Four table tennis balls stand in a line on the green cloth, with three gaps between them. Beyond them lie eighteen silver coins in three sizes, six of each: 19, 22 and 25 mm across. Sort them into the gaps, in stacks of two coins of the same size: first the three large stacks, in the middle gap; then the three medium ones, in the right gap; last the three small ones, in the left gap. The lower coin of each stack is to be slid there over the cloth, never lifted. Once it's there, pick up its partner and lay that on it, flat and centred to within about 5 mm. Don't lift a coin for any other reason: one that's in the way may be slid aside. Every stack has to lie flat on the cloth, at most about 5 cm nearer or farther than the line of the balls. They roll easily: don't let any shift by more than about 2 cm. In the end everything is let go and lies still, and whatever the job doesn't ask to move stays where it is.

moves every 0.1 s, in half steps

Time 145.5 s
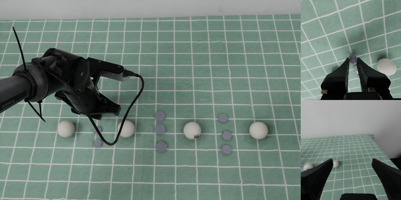C562 R577624296515539591599502483099 L461667327511599509593493463019

L501522501500500500490
L501516501
L500514500500500500504
L500512500
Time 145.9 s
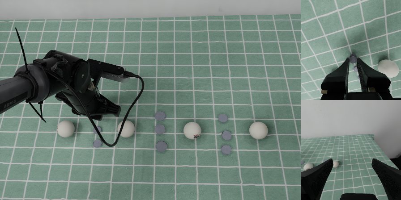C562 R577624296515539591599502483099 L461668327511599510593493463019

L500512500500500500490
L500510500
L500506500499500501504
hold
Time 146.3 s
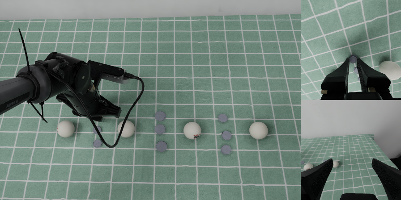C562 R577624296515539591599502483099 L461669327511599510593494463018

L501500499500500500490
hold
L501498501500500500504
L501498504
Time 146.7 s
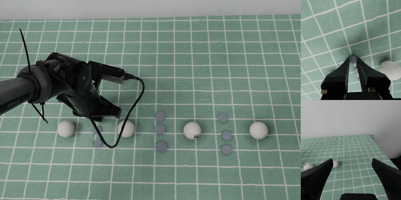C562 R577624296515539591599502483099 L461670327511599509593494463019

L503498506500500500490
L503498506500500500514
L503498506500500500510
L503498506500500500505
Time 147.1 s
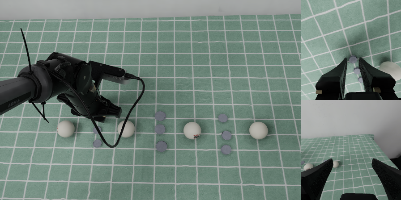C562 R577624296515539591599502483099 L461670327511599509593494463029

L501498504
L503498503
L501498501
L500486500
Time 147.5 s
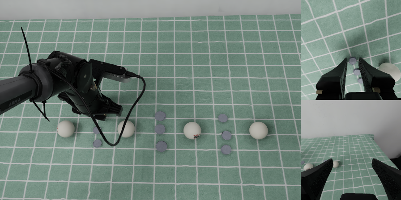C562 R577624296515539591599502483099 L461670328511599510593493463028

L500474500
L484452498507498496500
L470428498516494493500
L445400489530490491500
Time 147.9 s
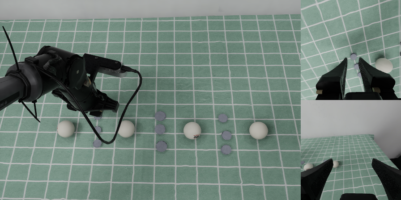C562 R577624296515539591599502483099 L459662327513598514593493465028

L425388478535486491500
L411384463543484489540
L406384458548484489540
L403394443555482491540
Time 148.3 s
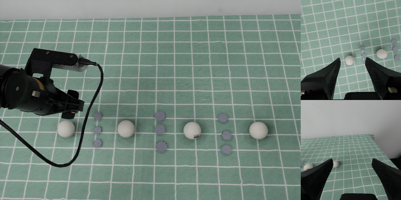C562 R577624296515539591599502483099 L445643320516591538596494473069

L403402432558480494537
L406420421562478495524
L408434414565478498508
L416458414562478501500
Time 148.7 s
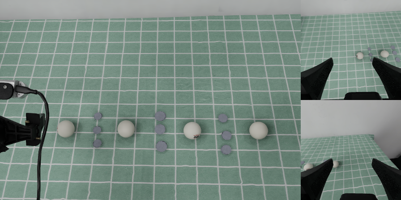C562 R577624296515539591599502483099 L430630306512572568599499484099

L426474418562478504500
L443490436554480506500
L457498450548482506500
L472500468535486505500
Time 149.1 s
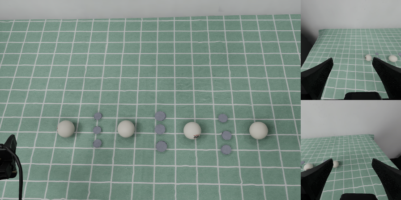C562 R577624296515539591599502483099 L421629295501549587600505496099

L480500480527490505500
L489498491517496503500
L496496499510498502500
L499496501507500499500
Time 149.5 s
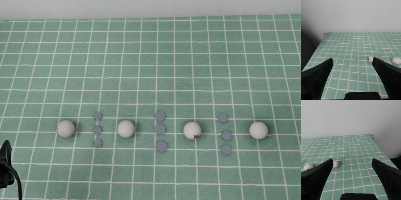C562 R577624296515539591599502483099 L419630293498543590600507499099

L500496503506500500500
L500496503506500500500
L500496503
hold
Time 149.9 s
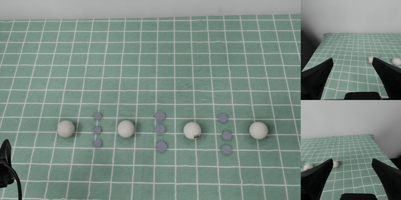C562 R577624296515539591599502483099 L419629293498542591600507500099

hold
hold
hold
hold
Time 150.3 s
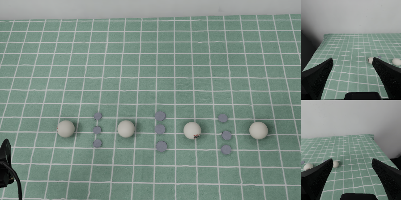C562 R577624296515539591599502483099 L419629294498541591600507499099

hold
hold
hold
hold
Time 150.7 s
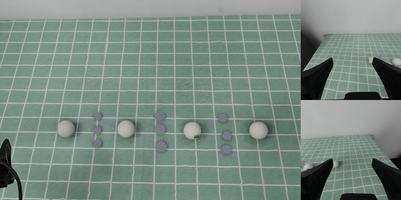C562 R577624296515539591599502483099 L419629294498541591600508499099

hold
hold
hold
hold
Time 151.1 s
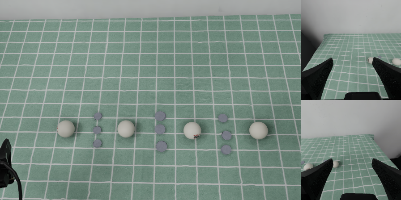C562 R577624296515539591599502483099 L419629294498541591600507499099

hold
hold
hold
hold
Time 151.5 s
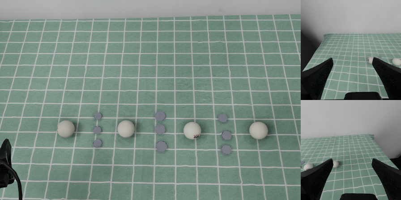C562 R577624296515539591599502483099 L419629294498541591600507499099

done
